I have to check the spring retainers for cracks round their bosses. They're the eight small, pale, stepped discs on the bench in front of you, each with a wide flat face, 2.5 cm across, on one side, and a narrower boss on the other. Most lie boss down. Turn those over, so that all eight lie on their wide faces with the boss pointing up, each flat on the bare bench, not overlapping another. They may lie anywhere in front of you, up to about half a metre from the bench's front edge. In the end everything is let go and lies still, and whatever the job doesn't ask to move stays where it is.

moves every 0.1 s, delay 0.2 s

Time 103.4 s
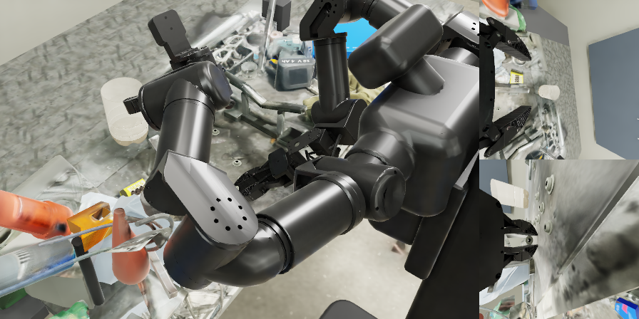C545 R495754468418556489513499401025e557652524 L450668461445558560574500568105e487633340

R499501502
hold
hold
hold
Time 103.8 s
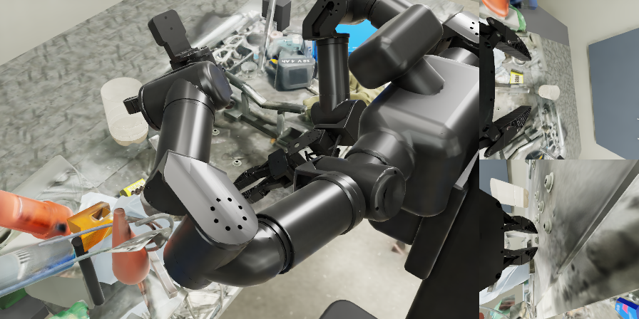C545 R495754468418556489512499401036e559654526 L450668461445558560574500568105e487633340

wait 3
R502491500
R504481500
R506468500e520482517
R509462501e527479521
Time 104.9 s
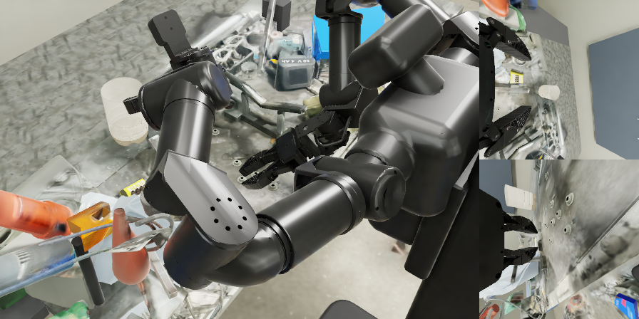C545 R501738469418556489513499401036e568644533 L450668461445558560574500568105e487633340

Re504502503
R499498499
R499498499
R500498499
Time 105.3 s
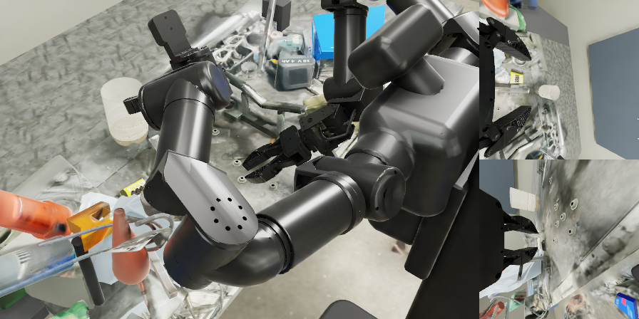C545 R501736469418557489513500401036e571641534 L450668461445558560574500568105e487633340

R500498499
hold
hold
hold
hold
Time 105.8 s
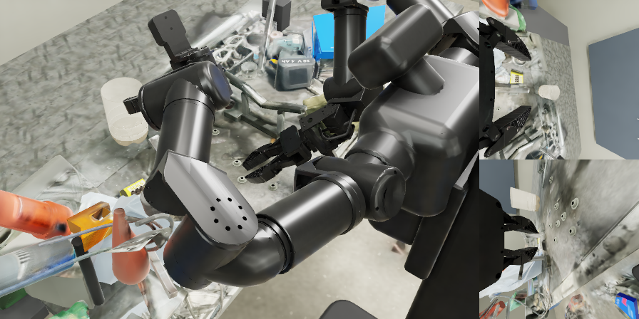C545 R501736469418556489513499401036e571641534 L450668461445558560574500568105e487633340

hold
hold
hold
hold
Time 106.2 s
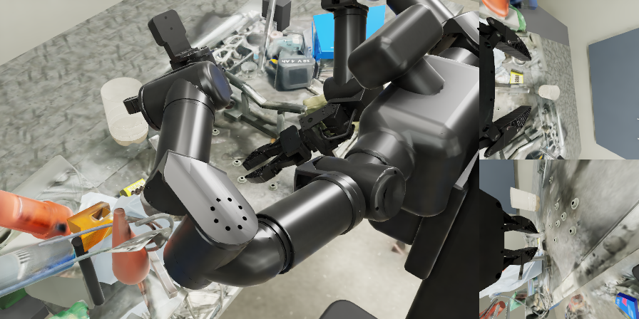C545 R501736469418556489513499401036e571641534 L450668461445558560574500568105e487633340

hold
hold
hold
hold
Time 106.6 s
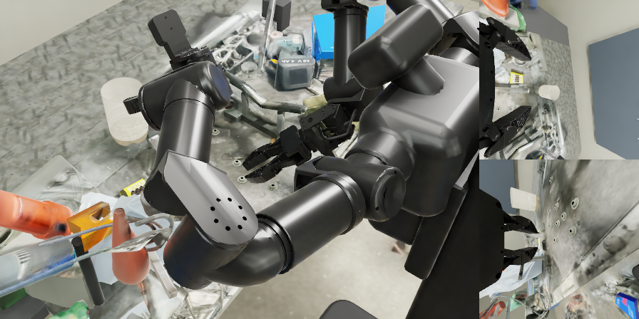C545 R501736469418556489513499401036e571641534 L450668461445558560574500568105e487633340

hold
hold
hold
hold
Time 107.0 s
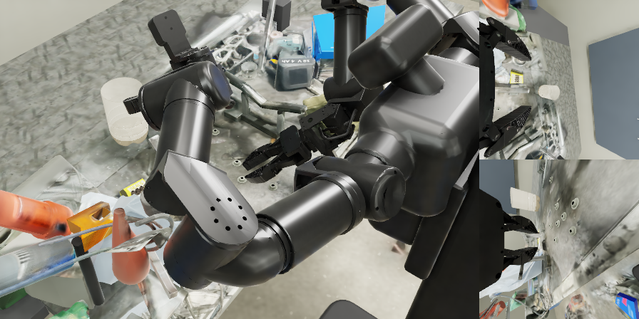C545 R501736469418556489513499401036e571641534 L450668461445558560574500568105e487633340

done
